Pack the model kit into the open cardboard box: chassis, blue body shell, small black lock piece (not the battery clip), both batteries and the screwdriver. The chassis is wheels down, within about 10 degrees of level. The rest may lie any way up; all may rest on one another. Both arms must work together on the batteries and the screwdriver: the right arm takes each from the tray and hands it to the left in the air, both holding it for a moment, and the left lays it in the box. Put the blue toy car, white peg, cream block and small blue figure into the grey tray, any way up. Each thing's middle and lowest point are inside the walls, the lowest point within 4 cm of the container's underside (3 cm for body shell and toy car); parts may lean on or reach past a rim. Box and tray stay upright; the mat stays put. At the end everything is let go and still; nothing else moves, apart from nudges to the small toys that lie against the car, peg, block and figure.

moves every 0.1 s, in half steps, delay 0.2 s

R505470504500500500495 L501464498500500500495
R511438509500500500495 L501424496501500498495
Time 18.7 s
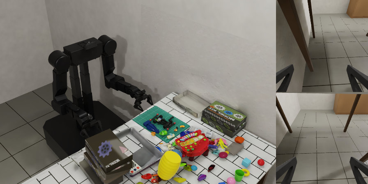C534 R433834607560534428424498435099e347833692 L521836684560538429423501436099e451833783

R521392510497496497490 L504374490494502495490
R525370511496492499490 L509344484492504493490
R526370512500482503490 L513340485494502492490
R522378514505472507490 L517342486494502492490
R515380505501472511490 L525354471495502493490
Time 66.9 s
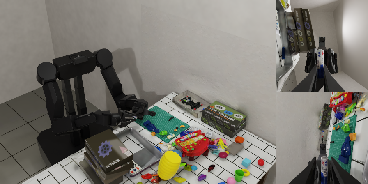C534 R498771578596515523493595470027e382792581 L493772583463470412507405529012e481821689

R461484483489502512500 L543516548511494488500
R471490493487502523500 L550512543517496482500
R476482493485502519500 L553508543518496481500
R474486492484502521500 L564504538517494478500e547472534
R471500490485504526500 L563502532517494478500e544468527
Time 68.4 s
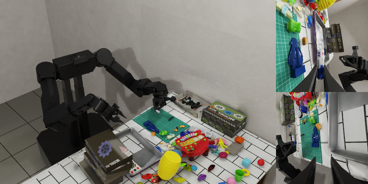C534 R481772574572569510441568456027e378763568 L529781606469525408466407486012e509800713

R474508471488506526500 L568508524519494482500
R471512468487508530500 L572514526523494480500
R475506469488508526500 L564510523520494484500
R475506469489508524500 L569508527520492484500
R474512471488508528500 L570514528522494481500
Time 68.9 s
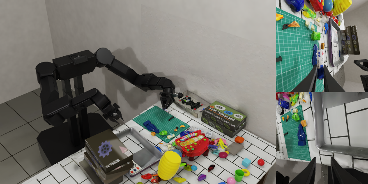C534 R476774571554584502427548452027e380748567 L544783612478545413451418470012e517789716

R479508474488506526500 L564510526520494484500
R479504474486506524500 L569506529520494484500
R478510478487506527500 L572510529522494481500
R485508483489504524500 L566508527519492486500
R486508481488506526500 L567508530520492484500e517448507
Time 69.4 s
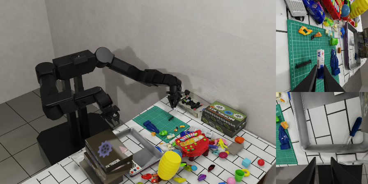C534 R470776567534594492416526452027e383735568 L558785617489562422440433456012e521779717

R481510478488506528500 L573514532522494481500e518444502
R486508481488504526500 L570510532521494483500
R486510478486506524500 L570508535520492484500
R483514479487506527500e540446534 L572514533522492481500
R487512484489504524500e537448534 L565508532517492485500
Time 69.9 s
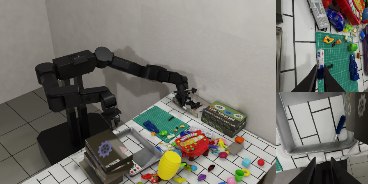C534 R466779564512598484411503454027e390724573 L573787623503574433432452445012e525768716

R489508476484504523500 L567508533519492486500
R489520476486506524500 L574514537522492481500
R491526482489504524500 L562510529516492487500
R492538480492502512500e525500517 L553526526518492488500
R491542474e507512500 L549534523519494486500
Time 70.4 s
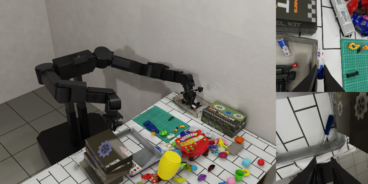C534 R463784562489597477412480457027e400716580 L589789630519583447428475435012e527762712

R486542474 L539536514517496489500
R488538482 L526528508512496493500
R489528491 L512526503508498496500
R492508490 L506526502506498494500
R493502488 L501528498507498497500
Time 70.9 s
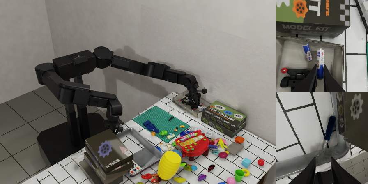C534 R463793560486596474413476457027e404719581 L599795635530586458429491430012e527758708

R493500488 L498528496507500497500
R492500490 L496532495507502497500
R496500492 L496536502508500498500
R498502496 L498536503507500500500
L497534501506500499500
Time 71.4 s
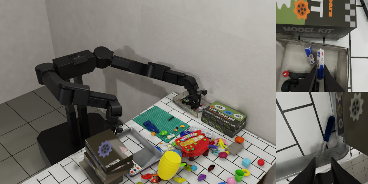C534 R462793559486596474413476458027e403720581 L601797634534585461429496429012e527759708

L497528501
L494524501
L494518501
L496518499504502501514
L496516499504502501513
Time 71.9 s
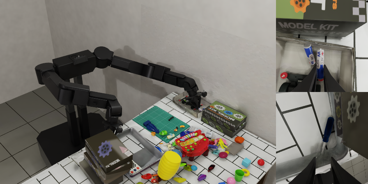C534 R462793558486596474413476458027e403720581 L601800635535585462430498429012e527760707

L496514499503500502509
L497510501
L501508503
L501504503
hold
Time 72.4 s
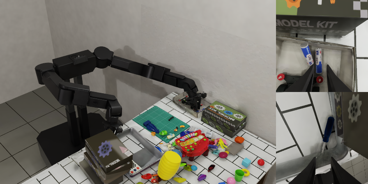C534 R462793559486596474413476458027e403720580 L600801634535586463429499429023e527760707

hold
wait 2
R493524488500496500500 L500468500
R487548479500492500500 L500438500
R484542487 L503440495
R491528496 L490422479493502493500
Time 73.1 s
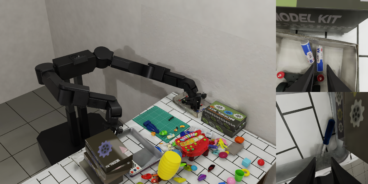C534 R462794558487595472413476457027e403720580 L600802635534587465430499429023e527760707

R502516497 L476422479496502495500
R501516496 L472418477494504494500
R499518497 L462430470494502494521
R499510497 L448444466494502494521
R499506494 L438456459494506494512
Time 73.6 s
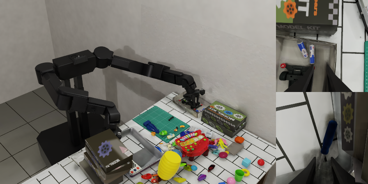C534 R460803555487595473414476455027e401726578 L595792632533588467430499429023e528758707

R499504497 L435468461496506495500
R501504498 L433478463498504496500
L455478470497506498500
R500502500501500498495 L478482483497508498500e502486504
R500502500500500500495 L493488493e503484507
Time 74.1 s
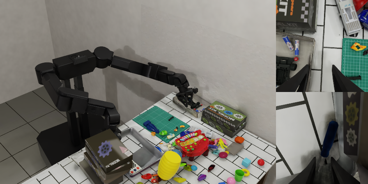C534 R459805555487595473414476455027e401728577 L583785625535588467431500427043e527760708

R500502500502500501492 L498486499
L506470502494498494500
L505470503496498495500
L502480501
L503488499
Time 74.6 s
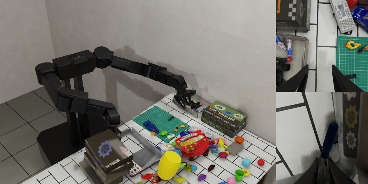C534 R460805554488596473414476455018e401728577 L579786622534588465429499429043e527759707

hold
R501500503500500500495
R500500500500500500495
R502500501500500500492
R500500500500500500494
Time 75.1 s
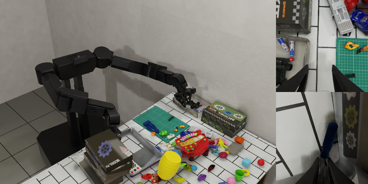C534 R460805554487596474414476455016e401728577 L579784622534587464429499429043e527758708

R500500500500500500495
R500498500500500500495
R500500500500500500495
R500500500500500500495
R503494502500500500505
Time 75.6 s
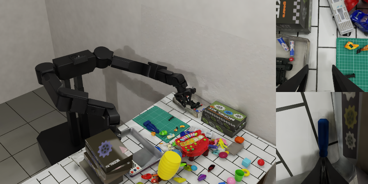C534 R459805554487596474414476455006e401728577 L579784623535587464429499429043e528758708

R507488504
R516486508
R526486515
R528472519 Le503480507
R520460513 Le503478507
R514456504 L504498505
R509472504
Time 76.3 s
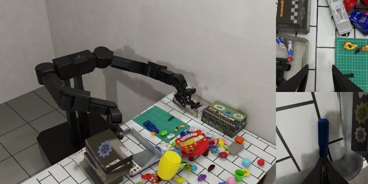C534 R462804556486596474414476455006e404727579 L579784622533587463429497429043e528757708

R509480508 L497506498
R509482511 L497506498
R511476509 L497504498e502482504
R512474511 L497504498e501480506
R511476509 L506494506
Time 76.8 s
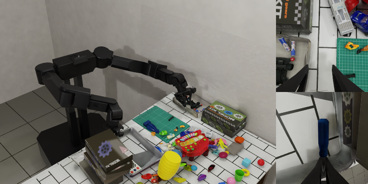C534 R463798557487596474414476456006e404724580 L580783623535587465429500429043e528756708

R509478511 L505492503
R509482508
R507488507
R506492509
R506492509
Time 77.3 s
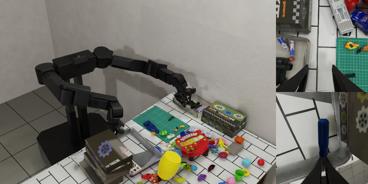C534 R464794557487596474414476456006e404721581 L579784623534587465429500429043e528754709

R506492509
R507494504
R503498502
hold
hold
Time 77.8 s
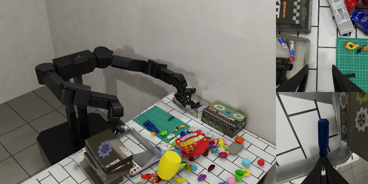C534 R465793558487596473414476455006e404720581 L579784623535587465429499429043e528753709

R508488513504498493500 L480500494490502508500
R517474526507496486500 L461498483482504517500
R520468531513492473500 L445496478477506520500
R515472524518492466500 L435506476473506525500
R504480515522496464500 L433508477473508525500
R506494523522494467500 L434502477473508525500
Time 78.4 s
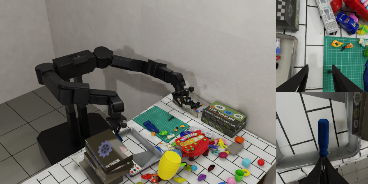C534 R470788564501598478414489450006e401720579 L571781619523585452429480432043e528755711

R510494531522490467500 L434500477473506525500
R513488531521490466500 L434502477473506525500
R509486526521492466500 L433504474473508525500
R510488524521492466500e449582473 L431504473472508527500
R512490525521492466500e455590477 L430504472472506527500
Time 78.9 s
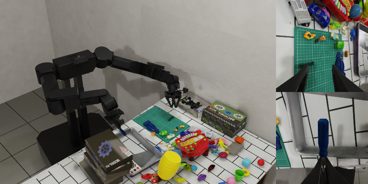C534 R474783569531595496419524446006e388730570 L556780613501573431435449445043e526764715

R513492528523494465500 L424506466472508527500
R513488521521494466500 L421504466472510527500
R515484517519494465500 L425504469472508527500
R513490516519494465500 L425504471471508529500
R514494519521494466500e476594508 L425504471471508529500
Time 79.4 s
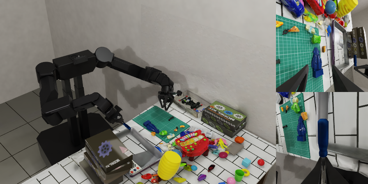C534 R479780576555582512434553447006e380747566 L542779607485554417446425462043e523774717

R514494514521496466500e482596512 L427504473471506529500
R519492518521494466500 L429502474471506529500
R522494522520494467500 L429504474473508530500
R527490521521494466500 L430504475473508530500
R525496520522494467500e510586536 L432502471471506529500e431594459
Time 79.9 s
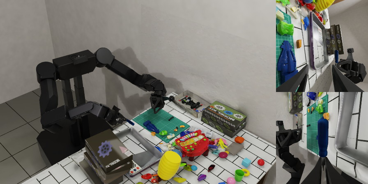C534 R485776581578556529460580455006e375768569 L523777600469523408467406488043e515791713

R527502511521496468500e514586541 L435502471471506529500e421596449
R526504508522496471500 L436496462469506532500
R522506503520498475500 L444496462472506532500
R512508493513502487500 L461496457475504529500
R504516491507502500500 L474504456480502530500e421552430
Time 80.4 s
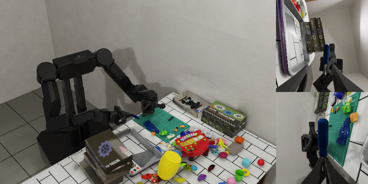C534 R492772587587524542490593466006e377784575 L507773591461490408489402515043e501809702

R499508490 L488512463486500524500e428544439
R499506490e503514509 L495506468493498517500
R498506492e503516509 L497510472502500508500
R502504494 L503508478
R499512497 L499502476e481504471
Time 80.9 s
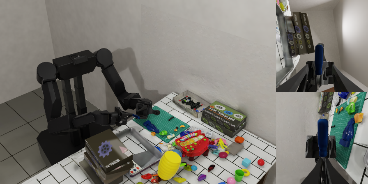C534 R493772587588520543494595469006e378787577 L499771583461471413506405530043e488817689

R499508497 L494504477e477506470
R499504497 L493502478497500508500
L503502485
L505502482
L501502481
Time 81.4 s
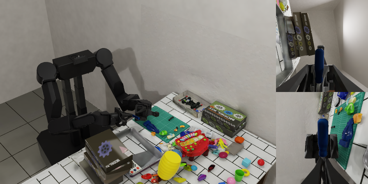C534 R493773586588520543494595470006e378789578 L498770579461471412506404529043e486817685

L500504486501498503495
L501508491502498504495
L502510494502500504494
L501508496
L502508494
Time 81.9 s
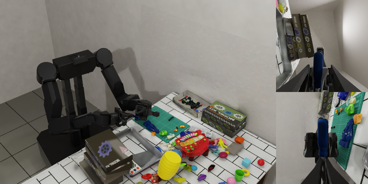C534 R493773586588519543494595470006e378789578 L498769577462471412505405529038e486816683

L502508494
L499508494
L499504497
L503504499500498500495
L502502501500498500495
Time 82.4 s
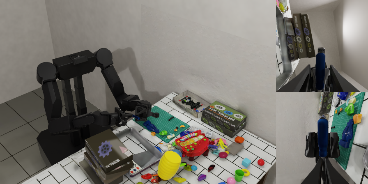C534 R493773586588520543494595470006e378789578 L498770576462471412507404529036e486816683

L502502501499500502490
L502502501500500500490
L502502501502500501490
L502502501500500500490
L501500503500500500491
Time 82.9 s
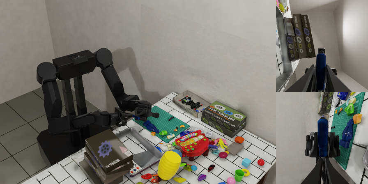C534 R493773586588520543494595470006e378789578 L498770576462471412507404529021e485816682

L502500501500500500492
L502498501500500500495
L502500501500500500495
L502500501500500500505
hold
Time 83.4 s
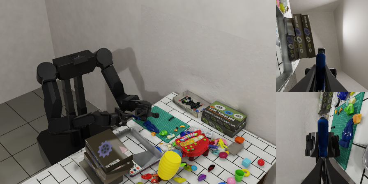C534 R493773586588520543493595470006e378789578 L498770576462471412507404529016e485816682

hold
hold
R499500502500500500524
R500500500500500500524
R499500502500500500516
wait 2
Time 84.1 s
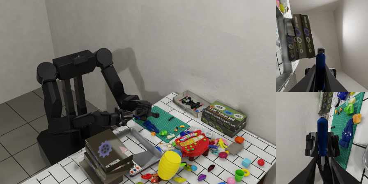C534 R493773586588520543493595470028e378789578 L498770576463471412507405529016e486817683

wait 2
R473496487498500503500 L509510526502500497500
R446490476494500506500 L522518553504498493500
R449484475492502502500 L526514551503496495500
R441482480488504507500 L534514547509496487500
R433484496483500515500 L535506541513500480500
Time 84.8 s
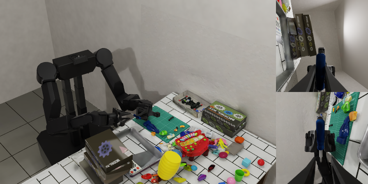C534 R488774584588523542490594469028e374788577 L501772581462473411505404527016e487817686

R428476500478498514500 L544502542516498477500
R426476499477500513500e448470477 L552504537517496475500
R426482510476498515500e449472483 L549500531516498477500e543468526
R431484517479498513500 L549496523514500478500e541466518
R428482510477500513500 L555494522514498478500
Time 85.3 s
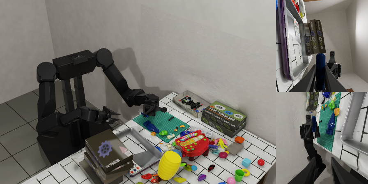C534 R472773582584541537476588458028e362782572 L511777591461491408491401513016e496813697

R423486514476498518500 L564504523520496477500
R428486514477498516500 L558508525519496479500
R429486513476498515500 L558506522516498480500
R425490515476498518500 L557512523519498479500
R428490514477498516500 L559510523521496480500
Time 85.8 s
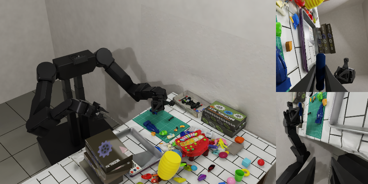C534 R455771584576558529463576446028e350774568 L525778597463510408474404500016e506803703

R435488512478500514500 L563506528519498479500
R436492513480500515500 L567508526521498476500
R447492510483498511500 L559510523518496481500
R469494506489498505500 L560508526518496481500
R488498504 L563514528522496478500
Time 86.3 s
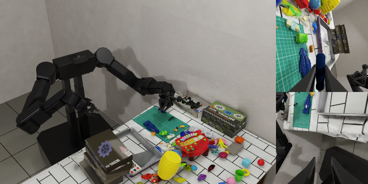C534 R441771587567572520453562437028e341763566 L537781603467530411458411485016e514794708

R496496502 L558508525518496483500
R497496501 L562504527518496481500
R497496501 L566512527520498477500e527440513
L560508526517496482500e526442515
L567508533519494482500
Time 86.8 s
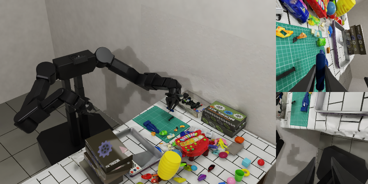C534 R437770587565574518452558434028e339761566 L552783609476550417442424471016e520783711

L565512532522496478500
L555510525518496483500
L561508531519496482500
L569510534522496478500e514448500
L562504530517496482500e514450500
